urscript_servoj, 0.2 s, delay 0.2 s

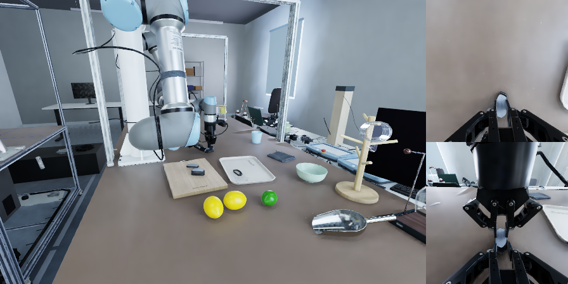R joints 4 -60 84 -54 39 72, 383 -65 16, 81 12 -57, 14 -99 -1, 29. L joints -25 -149 -68 -97 -107 -81, 415 -58 32, 0 0 -100, 14 -99 0, 25. Camera 49 -1247 464, 29 91 -31, 95 -31 0
servoj([0.0669, -1.0532, 1.4584, -0.9463, 0.6720, 1.2574]) # right
rq_move(171) # right
servoj([-0.4320, -2.5970, -1.1953, -1.6865, -1.8615, -1.4111]) # left
rq_move(184) # left

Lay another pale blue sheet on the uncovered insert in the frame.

rq_move(254) # right
servoj([-0.4252, -2.6022, -1.1701, -1.7065, -1.8584, -1.4172]) # left
rq_move(255) # left
